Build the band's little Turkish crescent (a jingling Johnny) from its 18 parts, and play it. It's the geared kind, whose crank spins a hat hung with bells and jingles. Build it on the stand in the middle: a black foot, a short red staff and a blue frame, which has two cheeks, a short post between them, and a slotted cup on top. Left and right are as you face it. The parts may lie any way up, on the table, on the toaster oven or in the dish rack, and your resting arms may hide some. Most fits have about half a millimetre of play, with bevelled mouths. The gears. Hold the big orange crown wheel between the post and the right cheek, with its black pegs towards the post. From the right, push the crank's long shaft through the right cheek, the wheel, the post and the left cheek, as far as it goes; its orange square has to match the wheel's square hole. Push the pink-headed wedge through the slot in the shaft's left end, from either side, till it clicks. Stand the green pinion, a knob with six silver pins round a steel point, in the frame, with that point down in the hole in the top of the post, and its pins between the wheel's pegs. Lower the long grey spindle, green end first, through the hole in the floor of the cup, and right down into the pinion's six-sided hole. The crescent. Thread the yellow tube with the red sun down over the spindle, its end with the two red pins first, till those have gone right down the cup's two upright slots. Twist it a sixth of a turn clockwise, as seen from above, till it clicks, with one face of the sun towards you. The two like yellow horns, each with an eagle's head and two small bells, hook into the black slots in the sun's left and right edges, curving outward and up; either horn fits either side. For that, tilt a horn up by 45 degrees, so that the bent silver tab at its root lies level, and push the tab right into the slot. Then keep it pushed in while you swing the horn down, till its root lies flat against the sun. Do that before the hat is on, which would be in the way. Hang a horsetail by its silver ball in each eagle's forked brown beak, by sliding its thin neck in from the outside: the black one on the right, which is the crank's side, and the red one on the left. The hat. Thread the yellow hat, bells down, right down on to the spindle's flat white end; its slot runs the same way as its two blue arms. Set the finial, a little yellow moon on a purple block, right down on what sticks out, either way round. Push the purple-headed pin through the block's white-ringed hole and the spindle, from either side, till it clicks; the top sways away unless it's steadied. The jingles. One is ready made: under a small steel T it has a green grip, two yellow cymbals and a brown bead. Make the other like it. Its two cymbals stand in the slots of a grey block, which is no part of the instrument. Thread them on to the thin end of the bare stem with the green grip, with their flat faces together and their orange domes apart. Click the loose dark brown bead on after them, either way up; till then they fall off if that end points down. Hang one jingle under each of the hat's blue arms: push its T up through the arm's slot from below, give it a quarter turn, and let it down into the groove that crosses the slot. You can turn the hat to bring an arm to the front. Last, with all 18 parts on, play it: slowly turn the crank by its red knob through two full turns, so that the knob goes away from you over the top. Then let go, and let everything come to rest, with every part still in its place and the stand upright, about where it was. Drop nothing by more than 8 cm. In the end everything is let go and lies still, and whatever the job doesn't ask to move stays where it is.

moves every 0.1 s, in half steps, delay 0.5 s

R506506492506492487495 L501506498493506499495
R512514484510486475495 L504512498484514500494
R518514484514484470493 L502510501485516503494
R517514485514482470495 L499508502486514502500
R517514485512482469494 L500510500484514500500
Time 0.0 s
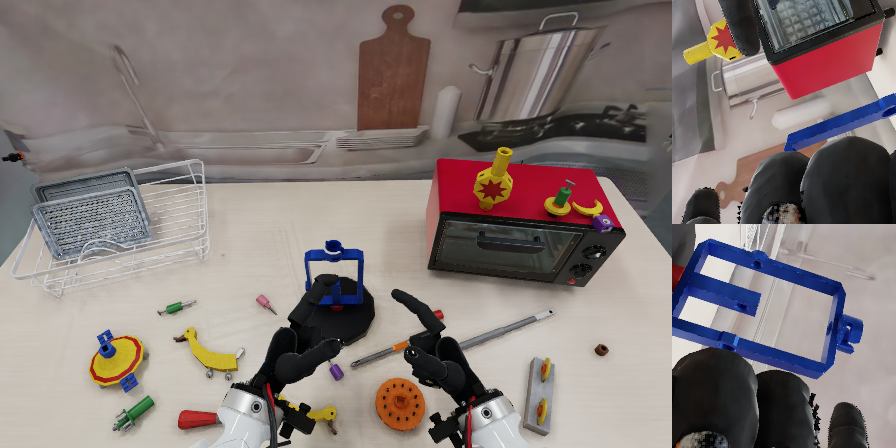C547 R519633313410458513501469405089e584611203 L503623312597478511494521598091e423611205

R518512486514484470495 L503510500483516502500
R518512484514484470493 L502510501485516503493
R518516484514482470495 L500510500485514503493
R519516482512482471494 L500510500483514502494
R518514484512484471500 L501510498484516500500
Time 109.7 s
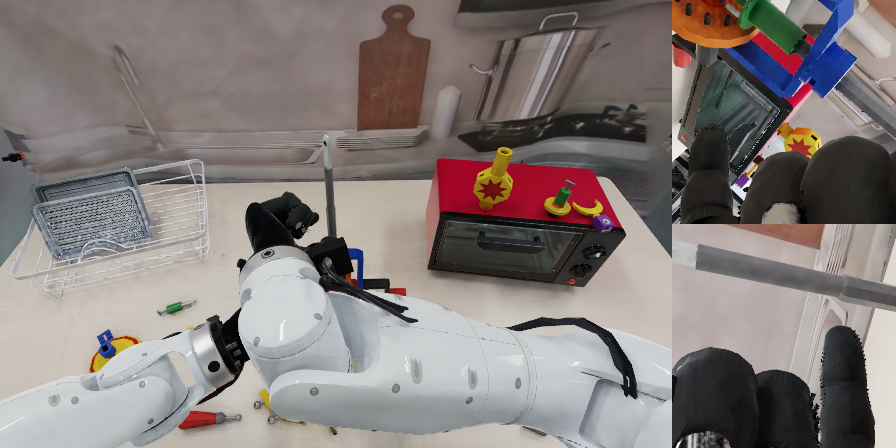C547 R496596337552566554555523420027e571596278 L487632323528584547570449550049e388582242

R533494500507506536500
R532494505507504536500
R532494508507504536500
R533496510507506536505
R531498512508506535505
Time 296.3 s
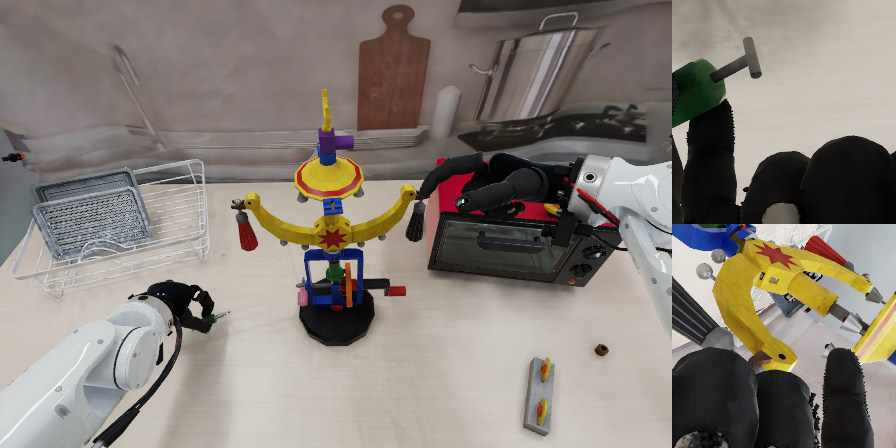C547 R536584335409500459538462416052e599602247 L436662338543590497464520591014e400600228

R527542475506508489500 L564492477492498484490
R517526485503504492500 L541490489496498489490
R517526485503506492500 L540490491497498490490
R523534480506508489500 L554490487494498488490
R525544474507508488500e511492445 L567490479492498484490
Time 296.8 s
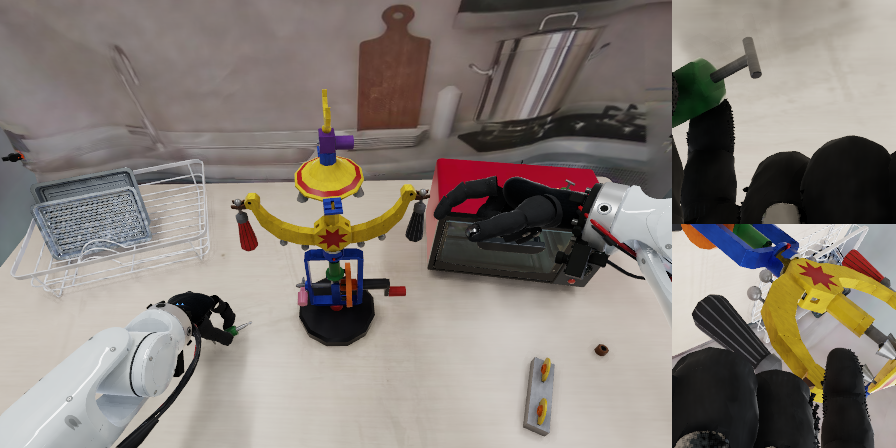C547 R542593330407511466528464411052e602602236 L450662331553584490466532588014e403602226

R516526482503506492500 L542488492496498489490
R516528480503506492500 L542490495496498489490
R522534479506508489500 L555488495494498488490
R525542474506508489500 L569486491492498484490
R516526482503506492500 L543486501497498490490
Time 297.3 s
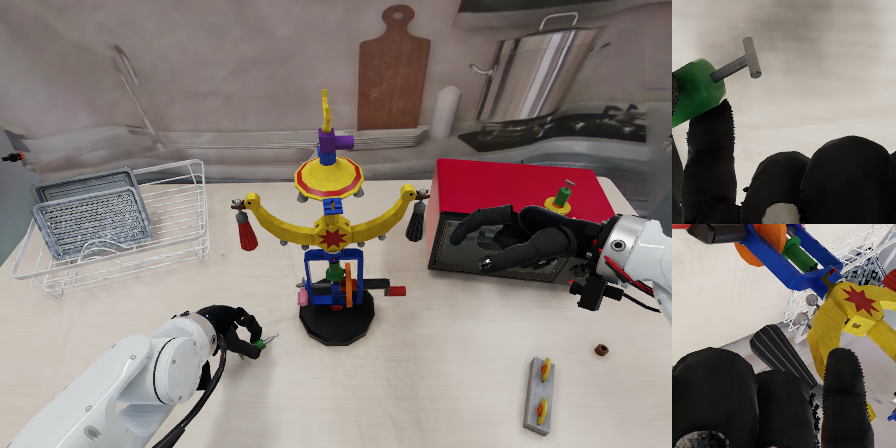C547 R547602326406521472520467408052e603602226 L464662324563576484469543585014e408606225

R518528481503506492500 L543486501497498490490
R523534477506508489500 L556484501496498486490
R528544471506510489500 L569486496492498484490
R518526481505506494500 L540488504497498490490
R519528479503506492500 L540488504497498490490
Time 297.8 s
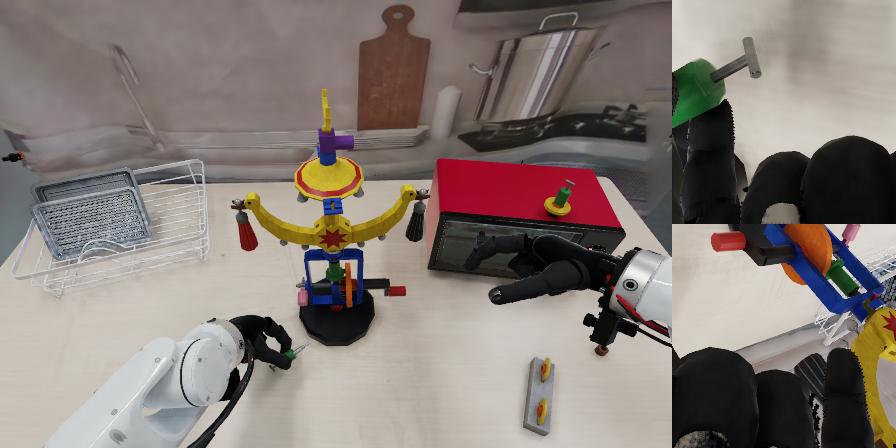C547 R552610321407530478512469406052e603601215 L478662320570568478474553581014e413609226

R525536474507508488500 L554488502493498487490
R529546467504510488500 L570486499491500483490
R517528478502508494500 L541488507497498490490
R519528479503508492500 L541490507497498490490
R525536474507508488500 L556490506493498487490
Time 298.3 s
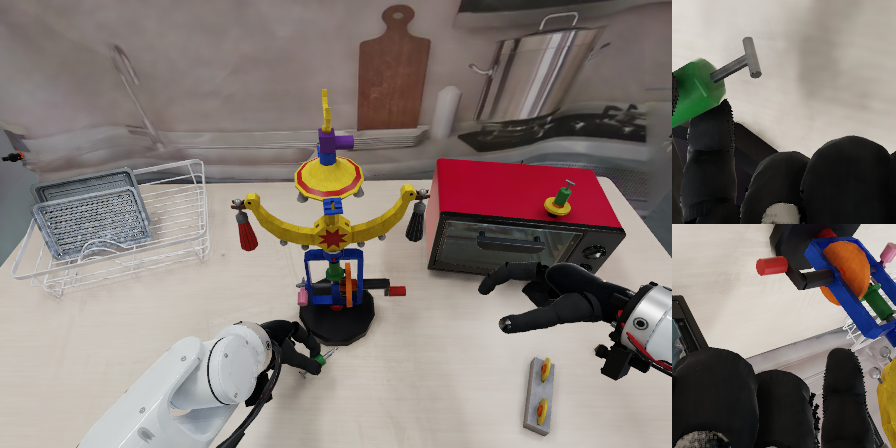C547 R557617316409538485504473404052e601601206 L490661317576559474479561577014e419612227

R530546468506510487500 L569490503490500484490e535508523
R520530478503506492500 L541490507495498491490e519504518
R519530476502506494505 L539494508497498490490
R527540473506510489505 L555494508493498487490
R530550465506510487500 L569494506490500484490
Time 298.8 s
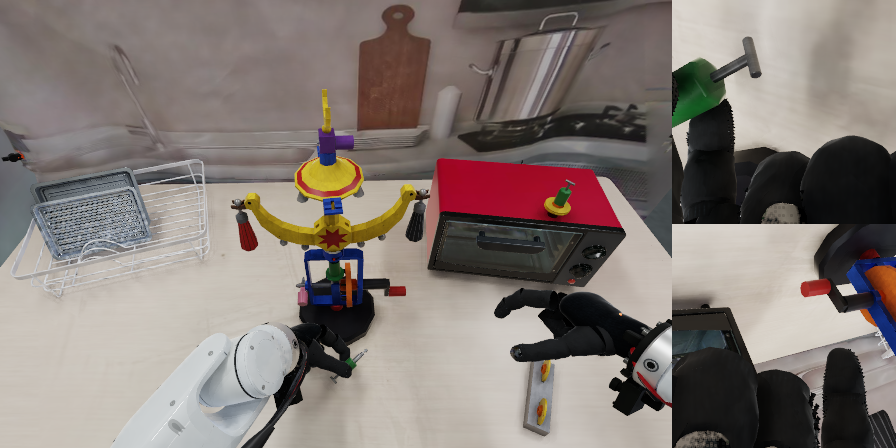C547 R564628309413549495494478403052e596600195 L507660314583546469488570571014e428615230

R519532476503506492500 L541494509495498491490
R517532478503508492500 L541498509493498489490
R525542474506508489500 L555500511491498485490
R526550467504508488500 L561498513490498484490
R519534476503508492500 L538500513495498491490
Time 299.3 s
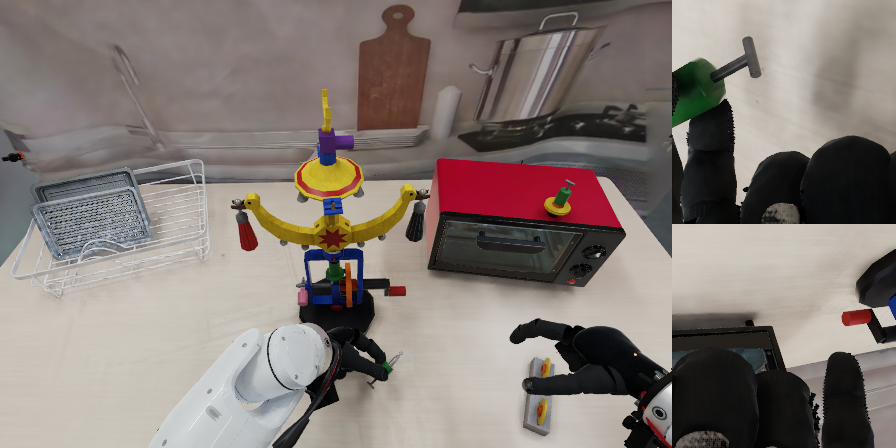C547 R569636304417556503486484402055e590598187 L520660313587534465496576564014e436616233

R512526481502506494500 L530500516496498492490
R511526483502504494500 L530500516496498492490
R509526482502504494500 L528496517496498492490
R507522485501504496500 L520498516497498495490
R504518488501504498500 L516498515498496496490
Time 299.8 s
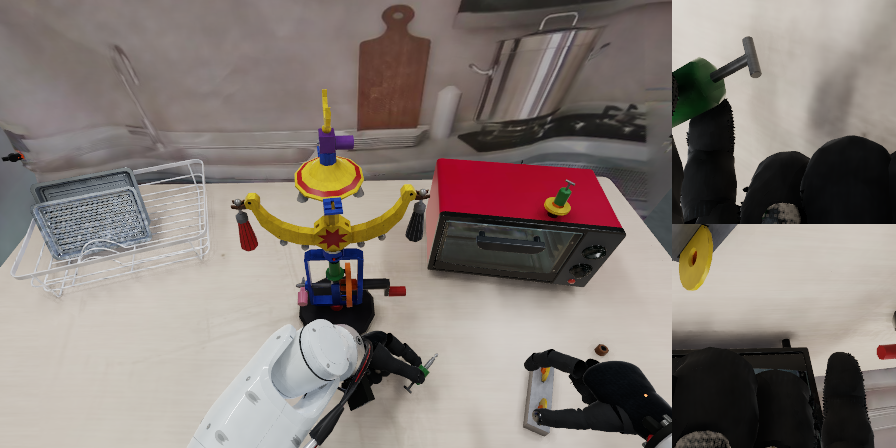C547 R575646297424564511478490403056e583597180 L535661312590520461506583556014e446617236

R505516491501502498500 L513496516498496496490
R505514491501502498500 L510496516
R505512491501502498500 L508496516501498496490
R502512491500502497500 L509494515
R502512491500502497500 L508496516500496497490
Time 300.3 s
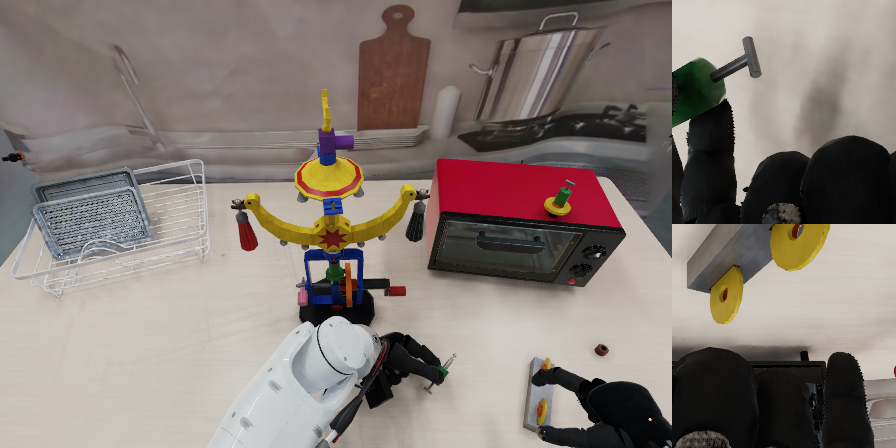C547 R578651294428567515474494404056e580596178 L543662312591512460511585551014e452616239

R501508493 L505494517
R501506496 L499496517
L496494518
L496492515
L496492515
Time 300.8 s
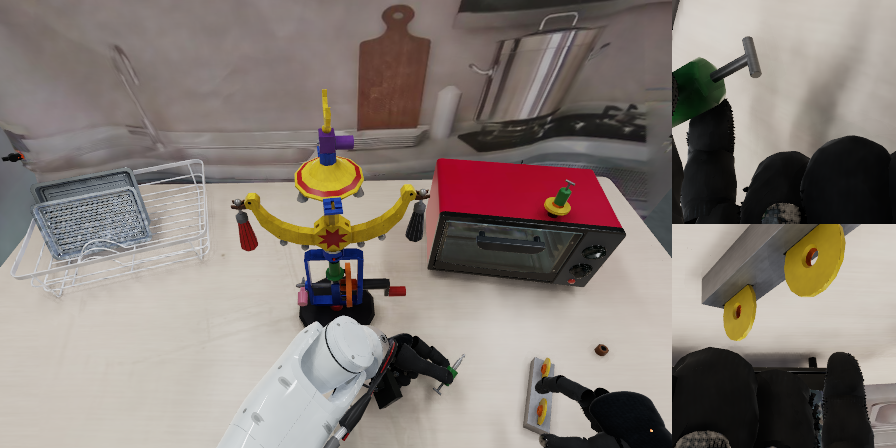C547 R579654292430569517473496404056e579596177 L546662312591509459514586549014e454616240

L496494515
L497496510
L498496506
L499498504
hold
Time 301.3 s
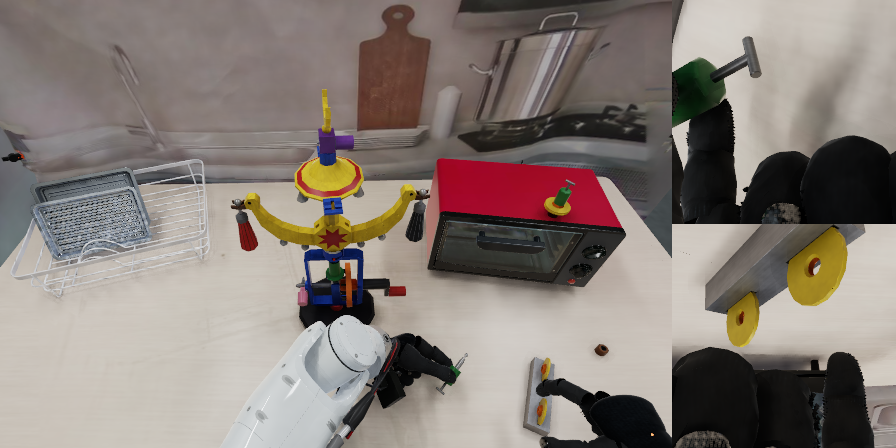C547 R580655292430569517472496404056e578596177 L547662312591508459514586549014e455615240

hold
hold
hold
R519516512504508495500
R532528520503516492500
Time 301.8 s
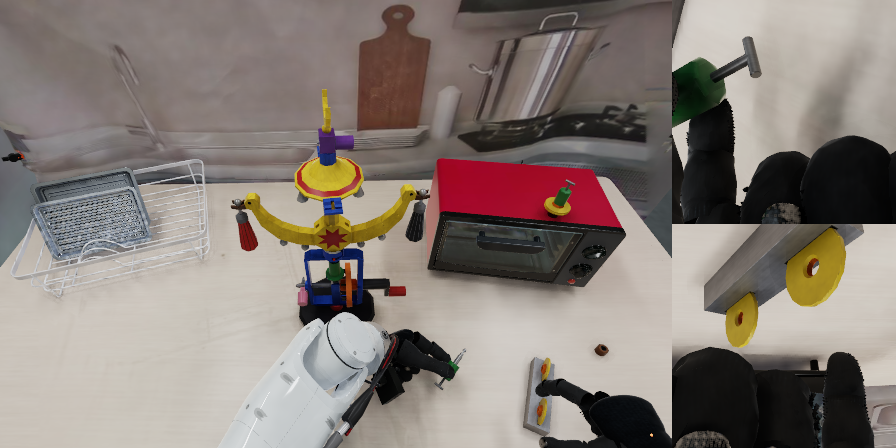C547 R579655292430569517472496404056e578597177 L546661314591509461514585550014e455615241

R531530522502516494500
R519518518504510495500
R509518515502506497500
R503522512501504498500
R500522510501504498500
R499516507
R501510506
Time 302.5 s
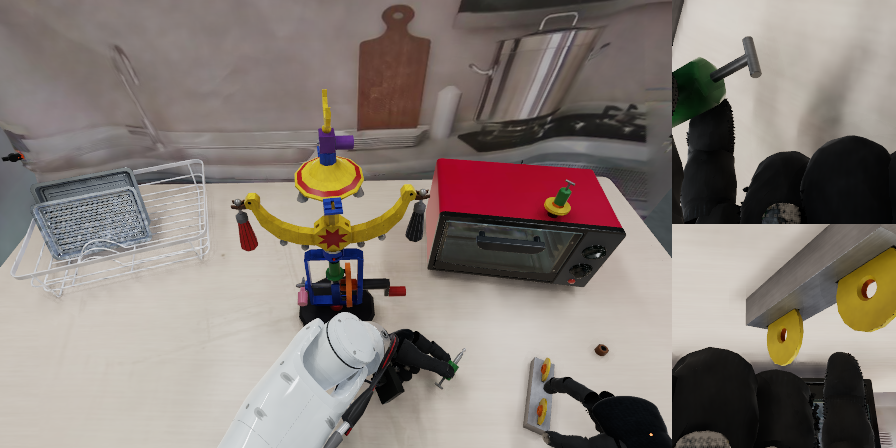C547 R585660295435572525464499407056e576599179 L546661314591509461514585550014e455615241

R499510504
R496510505
R495510506
R495510506
R496506505
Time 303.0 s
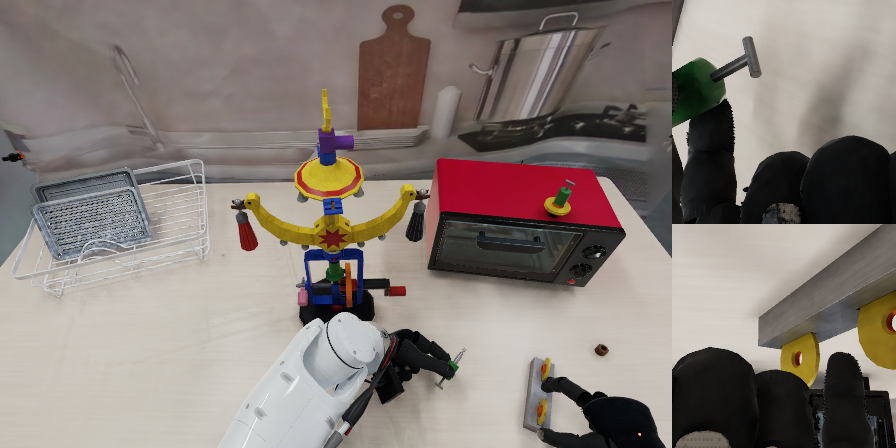C547 R586665297437573527460500408056e575602181 L546661314591509461514585550014e455615241

R498502503500502500475
R500500503500502500475
R500498503500500500492
hold
hold
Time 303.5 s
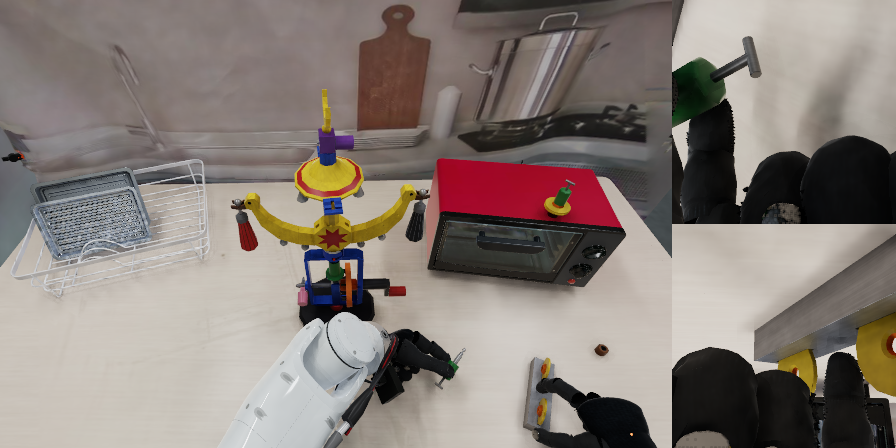C547 R585668297437573527461500408056e575603182 L546661314591509461514585550014e455615241

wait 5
R500490500
R500480500
R500466500
R500462500
R501476498
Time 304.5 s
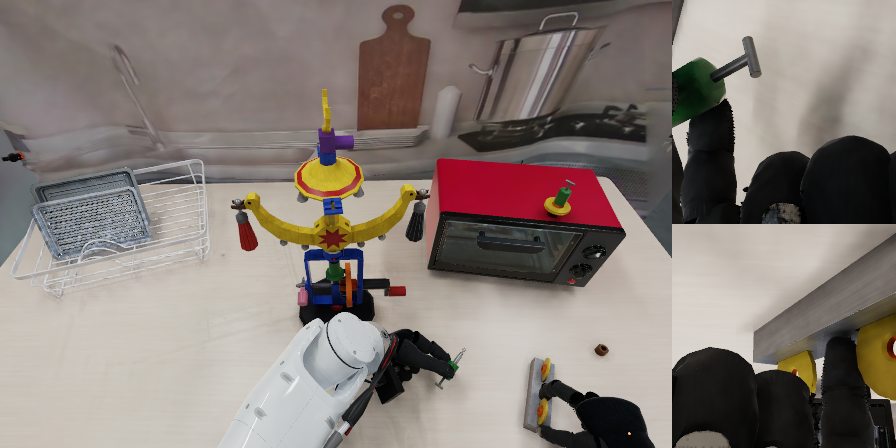C547 R585668298437573528460500408038e575603182 L546661314592509461514585550014e455615241

R501492498
hold
hold
hold
R495494503508488496500
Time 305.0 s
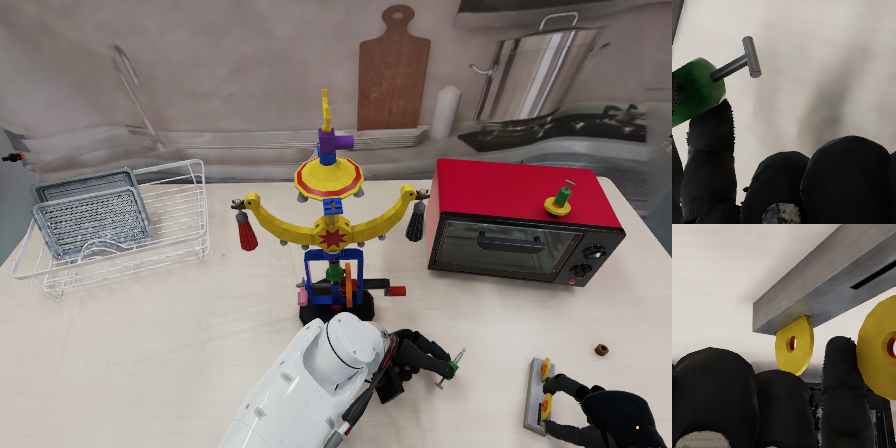C547 R584662298437573527460500408038e575601181 L546661314592509461514585550014e455615241

R487492510513474493500
R483494512513468490500
R482494514515468491500
R482494514515468491500
R482496514514468488500
R480494515516468490500
R479492514515468491500
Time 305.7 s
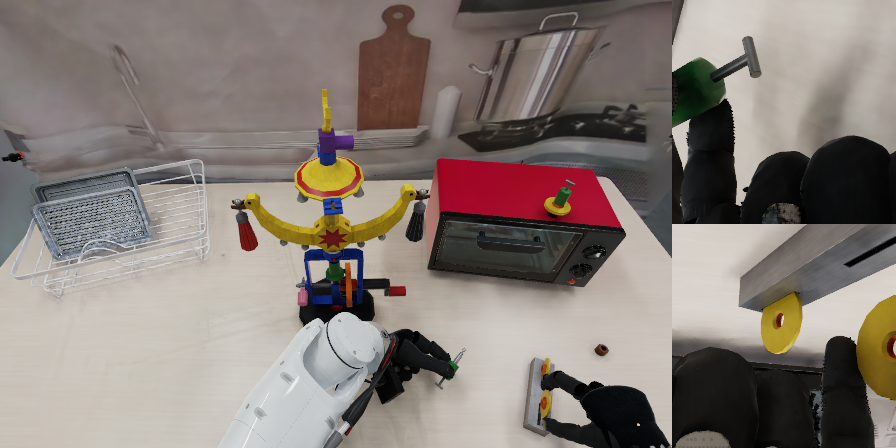C547 R583660299437574525471508404038e579601182 L546661314592509461514585550014e455615241

R482494514513468490500
R482494514515468491500
R480494515515468491500
R480494515513468490500
R480492515515468491500
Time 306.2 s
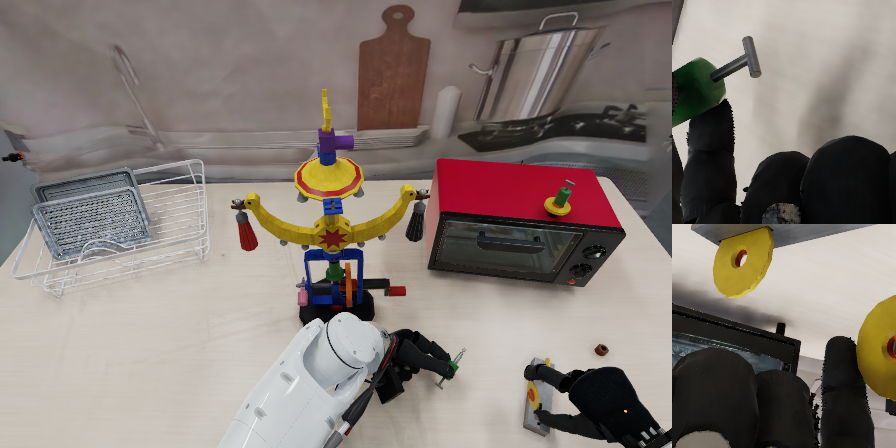C547 R579658302438577517501523403038e590600189 L546661314592509461514585550014e455615241

R482492514515468491500
R482494514513468490500
R482492514514468488500
R480492515516468490500
R480492515515468491500
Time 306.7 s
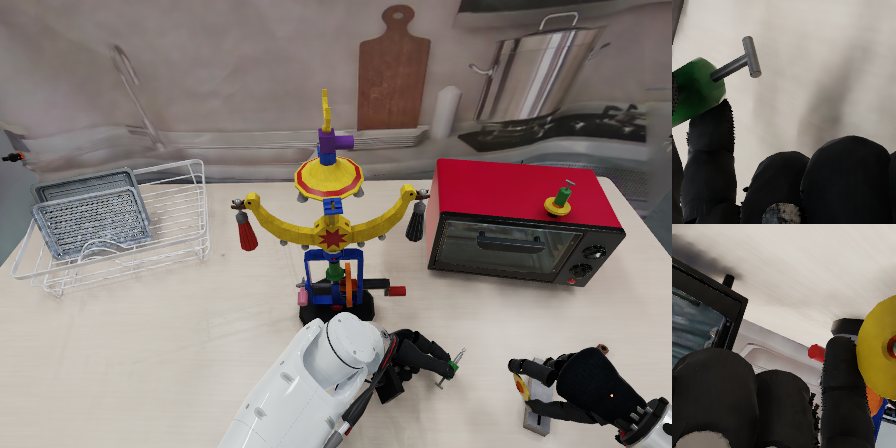C547 R574656306442581510531534411038e600599199 L546661314592509461514585550014e455615241

R490496510508480496500
R491496508507484495500
R488498506508480493500
R487494510511480493500
R490496510509482495500
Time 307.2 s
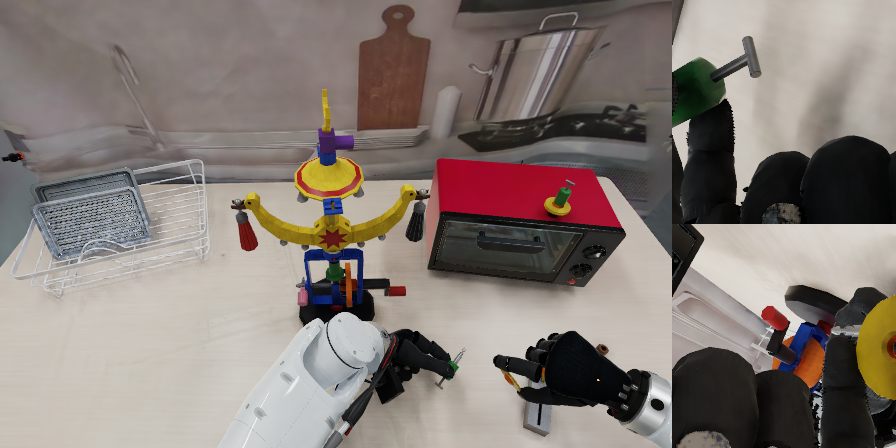C547 R569653310448585505560541432038e607597212 L546661314592509461514585550014e455615241

R488494509509480495500
R490494510508480493500
R492496507507486495500
R495498503504494498500
hold
